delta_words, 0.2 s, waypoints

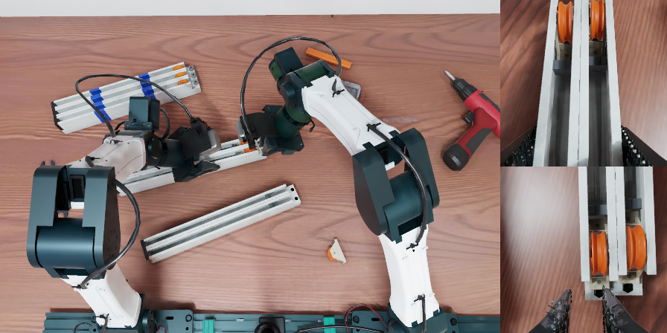R 1 846 350, -44 88 -18, -24 7 97, 20. L -118 861 336, 69 70 18, 26 0 -97, 42. Camera 900, -4 94 34, 100 4 0

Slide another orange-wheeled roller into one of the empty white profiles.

R right 13 up 55 away 13 tipaway 7 ccw 1 tipright 2 open 3 L right 0 close 42
